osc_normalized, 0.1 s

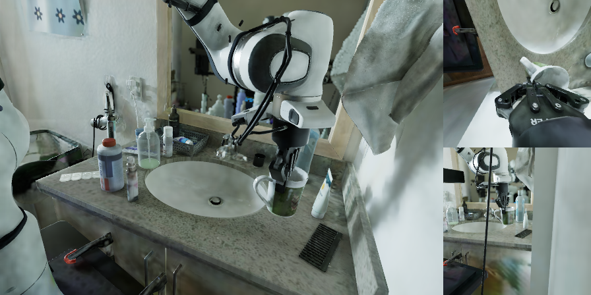R 422 -277 136, 5 -4 -100, 100 -6 5, 5. Camera -48 -370 409, 81 45 -39, 52 -85 10

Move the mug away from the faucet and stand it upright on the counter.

[-0.006, -0.005, -0.050, 0.000, 0.000, 0.000, 1.00]
